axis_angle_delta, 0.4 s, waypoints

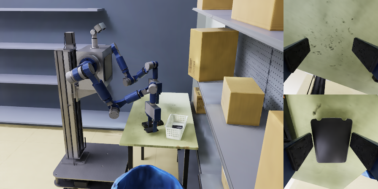R 428 -208 39, 0 -1 -100, 49 -87 0, 66. L 422 189 87, 0 0 -100, 50 -87 0, 79. Camera 519 -1776 857, -10 93 -34, 99 10 0

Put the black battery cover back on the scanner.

right position: 0.1 0.0 1.4; rotation: 0.48 -0.41 0.78 0.4; gripper: 5.2
left position: -0.2 -0.5 0.0; rotation: -0.78 -0.09 -0.62 0.8; gripper: 8.0
